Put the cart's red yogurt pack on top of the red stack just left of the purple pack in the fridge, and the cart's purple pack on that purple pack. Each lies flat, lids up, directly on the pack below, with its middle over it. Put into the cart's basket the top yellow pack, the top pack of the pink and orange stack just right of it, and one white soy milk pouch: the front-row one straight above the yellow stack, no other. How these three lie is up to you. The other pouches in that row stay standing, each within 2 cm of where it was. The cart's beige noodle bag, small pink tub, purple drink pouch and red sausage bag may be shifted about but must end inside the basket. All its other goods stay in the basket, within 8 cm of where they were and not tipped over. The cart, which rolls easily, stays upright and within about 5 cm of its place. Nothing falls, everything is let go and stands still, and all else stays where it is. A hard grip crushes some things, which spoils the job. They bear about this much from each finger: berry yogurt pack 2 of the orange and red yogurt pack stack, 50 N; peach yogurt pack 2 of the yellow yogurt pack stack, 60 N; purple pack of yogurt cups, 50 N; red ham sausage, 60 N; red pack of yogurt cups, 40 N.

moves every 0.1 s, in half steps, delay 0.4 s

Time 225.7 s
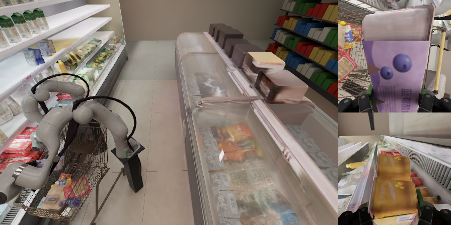C538 R197809580506523597504597476067e212688568 L287737408476555580493417555066e355660452

R529270482454502477490
R527274481453500478490
R525278480451500477490
R523292462453502478490
R522304448454506477490
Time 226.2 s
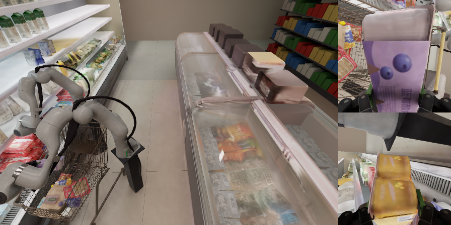C538 R202777571521549585514584448067e220659588 L287737408476555580493417555066e355660452

R520324418457512479490
R516340388460516478490
R509350363461520476490
R505354350461520476490
R501356345460520473490
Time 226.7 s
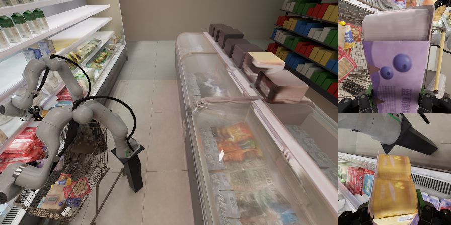C538 R203747562527573563519561423067e236643607 L287737408476555580493417555066e355660452

R499356344460520473490
R506362345463520472490
R513366349464520473490
R553386367473516478490
R590404383480514482490
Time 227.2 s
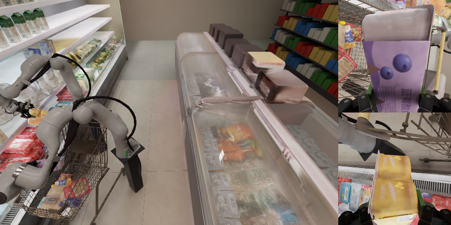C538 R203730539537584539512537408067e238641610 L287737408476555580493417555066e355660452

R633426400488510489490
R663440412491508491490
R679444421492508493490
R684448433494508494490
R681448442494510494490
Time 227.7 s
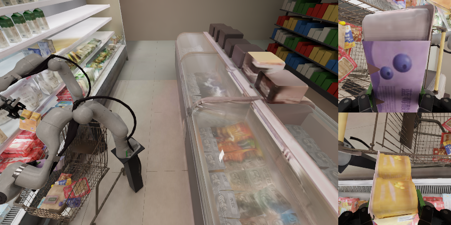C538 R209717515547587516502518402067e235643606 L287737408476555580493417555066e355660452

R680446447493510496490
R678444447493510496490
R678442447493510496490
R679442446492510493490
R678442443492510493490
